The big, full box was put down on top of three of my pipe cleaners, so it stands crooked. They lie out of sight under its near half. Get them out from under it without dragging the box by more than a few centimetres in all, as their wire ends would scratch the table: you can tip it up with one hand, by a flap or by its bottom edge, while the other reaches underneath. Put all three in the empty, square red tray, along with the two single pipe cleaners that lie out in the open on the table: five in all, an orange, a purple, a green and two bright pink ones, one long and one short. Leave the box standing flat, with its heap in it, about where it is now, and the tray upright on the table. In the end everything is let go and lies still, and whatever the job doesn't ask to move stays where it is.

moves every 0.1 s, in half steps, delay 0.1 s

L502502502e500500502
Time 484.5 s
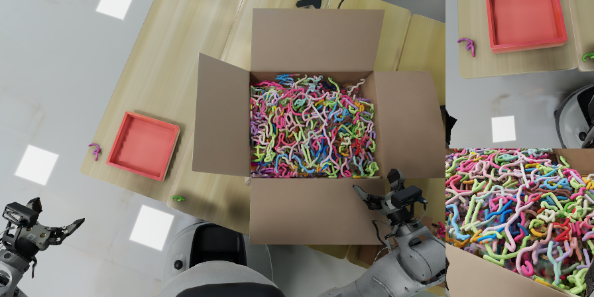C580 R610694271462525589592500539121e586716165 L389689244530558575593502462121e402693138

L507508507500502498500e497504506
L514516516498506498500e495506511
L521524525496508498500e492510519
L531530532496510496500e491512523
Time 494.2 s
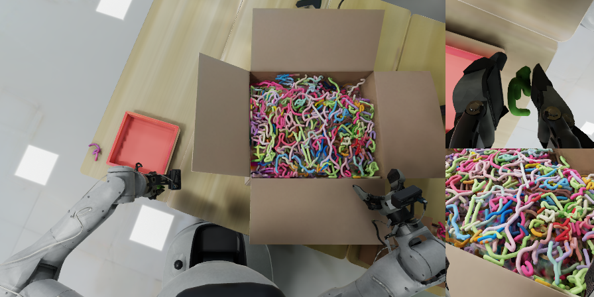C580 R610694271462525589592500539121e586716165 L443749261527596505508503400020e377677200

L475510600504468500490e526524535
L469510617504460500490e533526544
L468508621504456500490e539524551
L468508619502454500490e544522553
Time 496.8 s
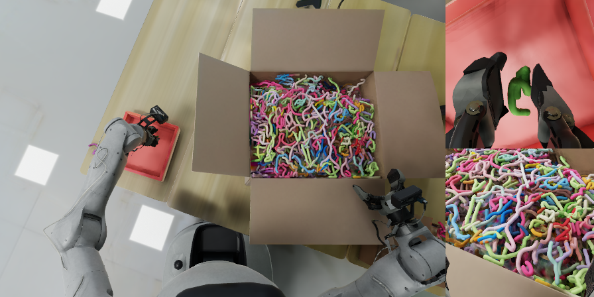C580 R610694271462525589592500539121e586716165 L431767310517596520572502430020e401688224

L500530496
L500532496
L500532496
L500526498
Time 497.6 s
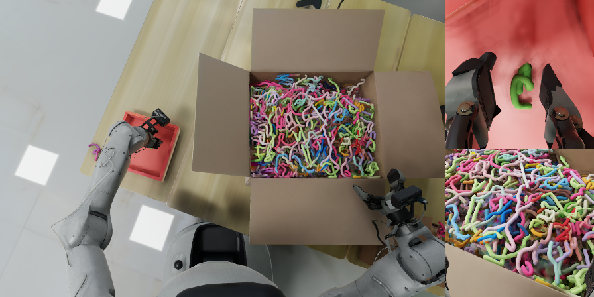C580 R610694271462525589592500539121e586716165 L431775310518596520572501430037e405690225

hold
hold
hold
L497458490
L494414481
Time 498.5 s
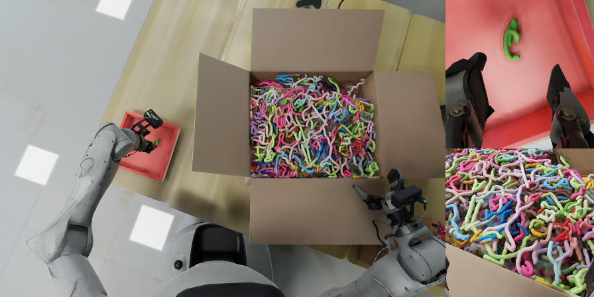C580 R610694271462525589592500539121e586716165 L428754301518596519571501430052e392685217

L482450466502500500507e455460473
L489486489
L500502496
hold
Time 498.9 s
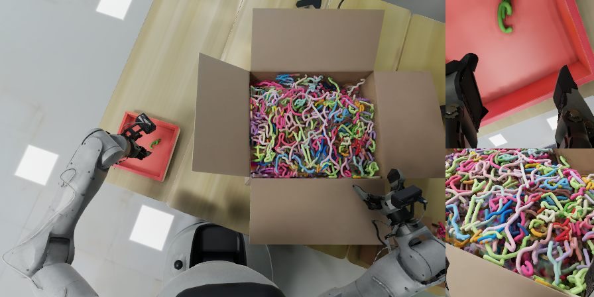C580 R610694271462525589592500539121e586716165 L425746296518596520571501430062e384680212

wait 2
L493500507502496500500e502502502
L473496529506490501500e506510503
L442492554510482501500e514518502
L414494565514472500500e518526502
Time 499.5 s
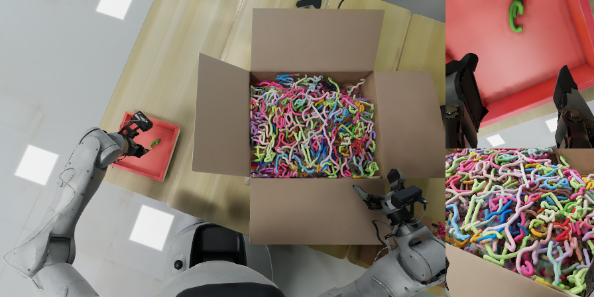C580 R610694271462525589592500539121e586716165 L421745300516596524574504433062e385681212

L390502562512464499500e520532498
L370518544508458499500e525536497
L359538518504454496500e525538491
L359562484498454496500e526538487
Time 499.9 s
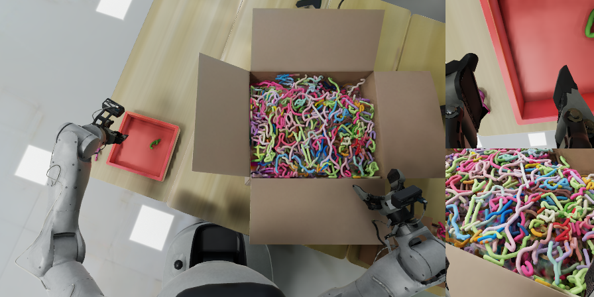C580 R610694271462525589592500539121e586716165 L397747311507593535589510456062e389687211

L372580455493456493500e526538487
L395590436489460491500e526534487
L420588428487466490500e521528488
L449574436489476493500e517522490
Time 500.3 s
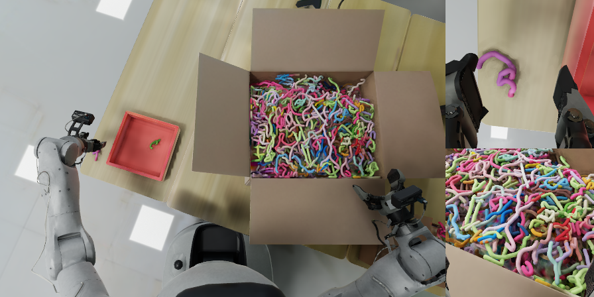C580 R610694271462525589592500539121e586716165 L371763302500595531598505483062e394694209

L474546459493486493500e511514493
L494520483496494496500e504506498
L500504498
hold
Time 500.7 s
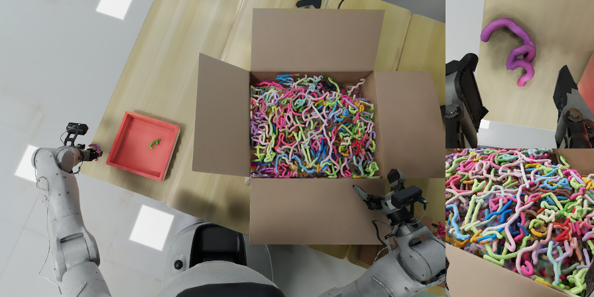C580 R610694271462525589592500539121e586716165 L366771294501596526600501492062e396696207

hold
hold
hold
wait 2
L494504503500500500511
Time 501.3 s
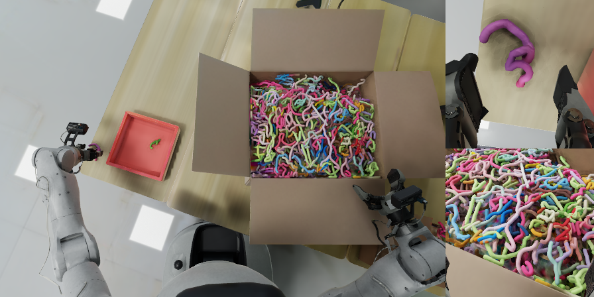C580 R610694271462525589592500539121e586716165 L366771295501596526600501492062e396696208

L487508505500500500511
L493516509500500500507
L497522512
L502524514
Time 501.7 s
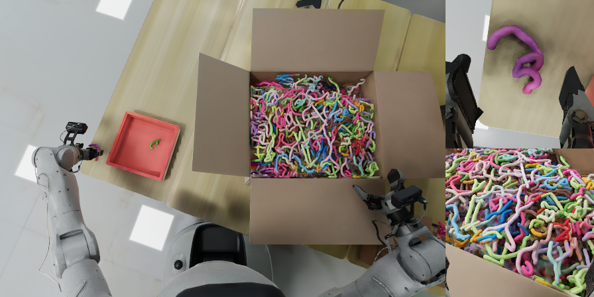C580 R610694271462525589592500539121e586716165 L364773296501596527600501493072e396695211

L502524514
L505520513
L503512506500502500460
L502504502500502500460
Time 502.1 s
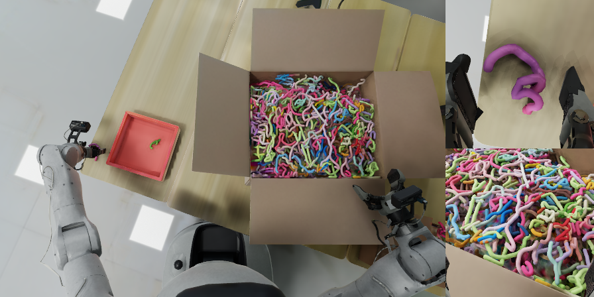C580 R610694271462525589592500539121e586716165 L365778298501596527600501493066e398693216

L500500500500500500460
L500498500500500500460
L500500500500500500460
L500500500500500500460
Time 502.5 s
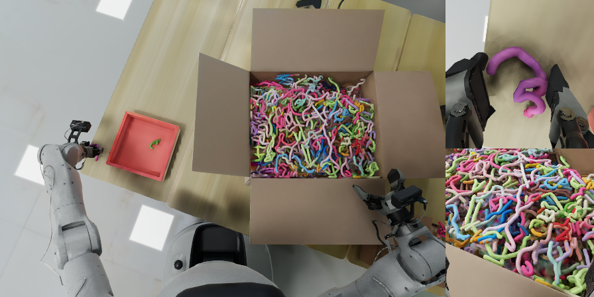C580 R610694271462525589592500539121e586716165 L365778299501596527600501492047e398692216

L500456500
L500410500
L493386505
L496388504
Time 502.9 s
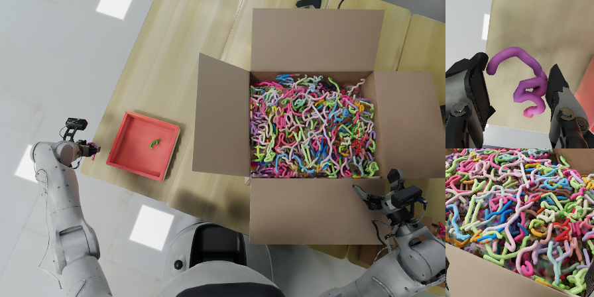C580 R610694271462525589592500539121e586716165 L366766298501597526600501492047e396693213

L498434504
L496478504
hold
hold
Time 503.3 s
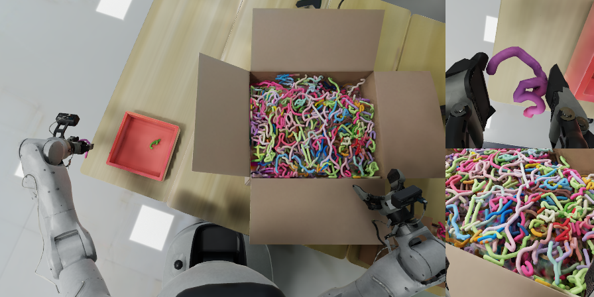C580 R610694271462525589592500539121e586716165 L365755299501596527600501492047e394693210

hold
L504500504504504502490e500504496
L520504520513516508490e502512486
L546506537523532511490e505522474
L584508544529546511490e510530463
L620506540535554510490e511534453
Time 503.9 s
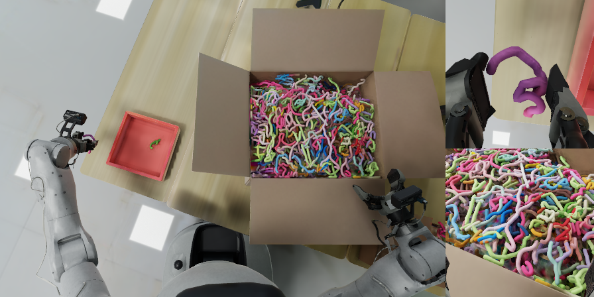C580 R610694271462525589592500539121e586716165 L371755305501592539597509477047e395696206

L654502524536560504490e512534445
L673500502530562497490e512530445
L669496485527556493490e512524449
L640496474519542490490e509518457
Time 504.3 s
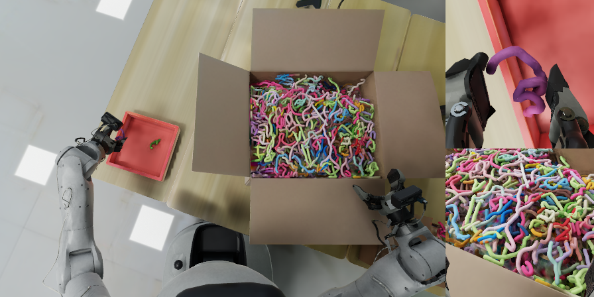C580 R610694271462525589592500539121e586716165 L402754310521579557579521443047e397702197

L590498474511526493490e505512472
L536500488504512498490e503504488
L508502497
hold
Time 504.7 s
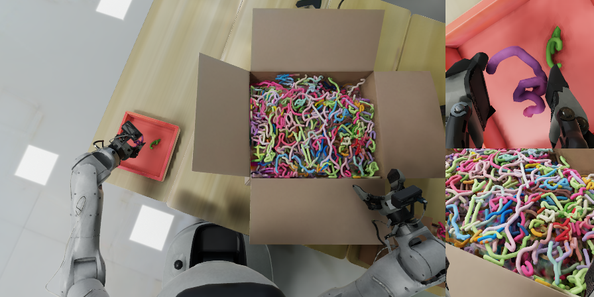C580 R610694271462525589592500539121e586716165 L417754306533574559570523432047e398704191

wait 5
L500512500
L500524500
L500530498
L498530500e482486502
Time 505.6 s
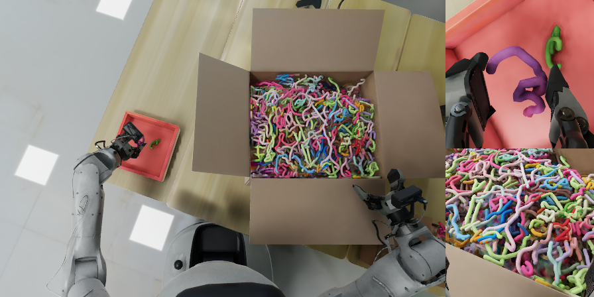C580 R610694271462525589592500539121e586716165 L418757306533574558569523432047e398704192

L498522500e477484503
L494524497
L500526500
L498530500
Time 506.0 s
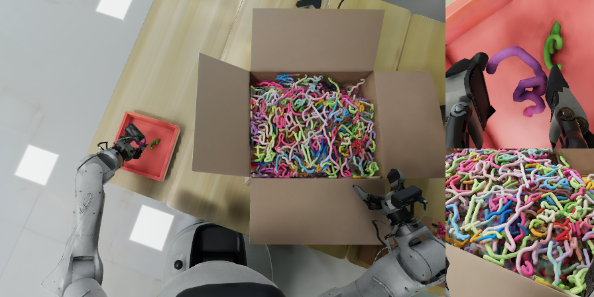C580 R610694271462525589592500539121e586716165 L418762306533574558569523432047e396703192

L500530500
L498522500e491492505
L500522500e489492507
L498526500
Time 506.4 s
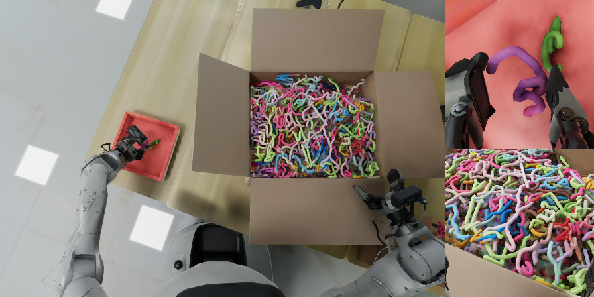C580 R610694271462525589592500539121e586716165 L418767306533574559570523432047e397703193

L498530500
L498530500
L498522500
L498512500500498500520
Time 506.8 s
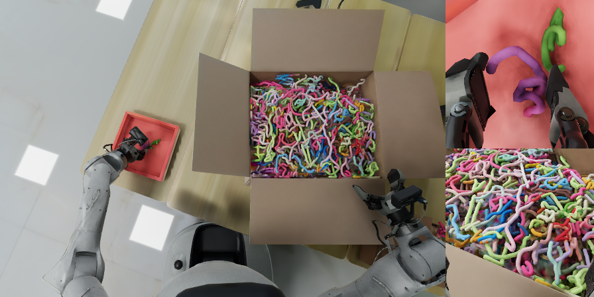C580 R610694271462525589592500539121e586716165 L418772306534574559569523432047e397703194

L498510496498498500520
L498508496498500500517
hold
hold
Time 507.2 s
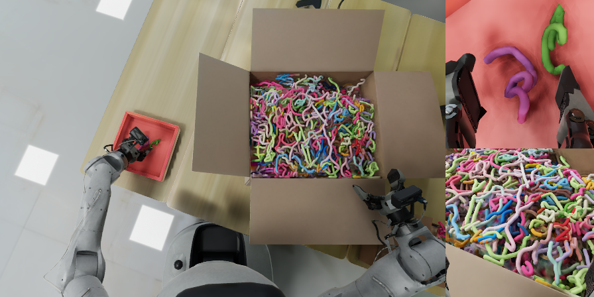C580 R610694271462525589592500539121e586716165 L418774306533574558570522432066e397703195

hold
hold
L498454500
L498408500
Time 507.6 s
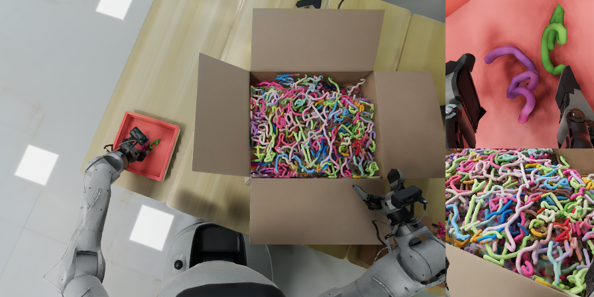C580 R610694271462525589592500539121e586716165 L418773306533574558570522432066e397702194

L497384506
L500388502e465472490
L500434500e474478495
L496480502
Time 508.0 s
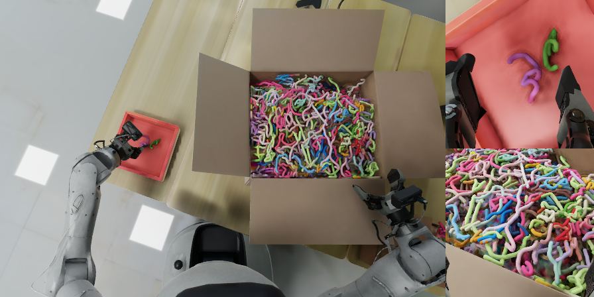C580 R610694271462525589592500539121e586716165 L418752306534574558570522432066e392699192

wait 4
R500502498e498500496
R503506490502504504500e492500483
R506512481503508510500e482498464
R510520469502514514500e472496446
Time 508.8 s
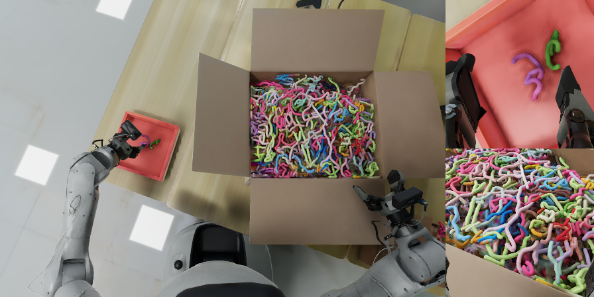C580 R611694269463523590593502538121e584716162 L418751306533574558570522432066e391698192

R515524457502518516500e464490431
R522526444502522516500e457482421
R534528433500528516500e452472410
R541524422500532514500e449460404
